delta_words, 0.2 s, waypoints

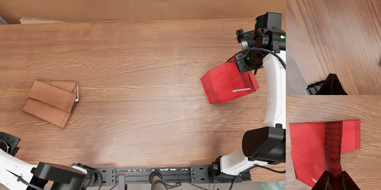R 369 666 350, 20 94 27, 95 -25 19, 12. L -454 736 50, -16 99 5, 35 0 94, 0. Camera 906, 0 94 33, 100 0 0

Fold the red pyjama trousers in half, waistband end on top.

R right 50 down 18 away 20 ccw 4 tipleft 7 close 12 L right 0 tipaway 0
